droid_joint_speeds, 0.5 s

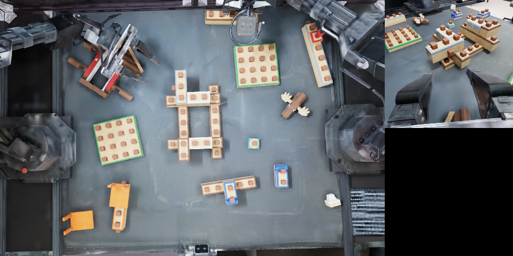R joints -49 34 -17 1 72 -135, 382 -127 57, 0 1 -100, -6 -100 -1, 57. L joints 65 26 30 -77 79 143, 207 133 83, -51 -82 -27, -85 52 4, 55. Camera -8 15 856, 7 1 -100, -3 -100 -1

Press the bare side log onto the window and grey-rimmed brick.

[0.00, 0.01, 0.05, 0.00, -0.06, 0.00, 0.11, 0.00, 0.00, 0.00, 0.00, 0.00, 0.00, 0.13]
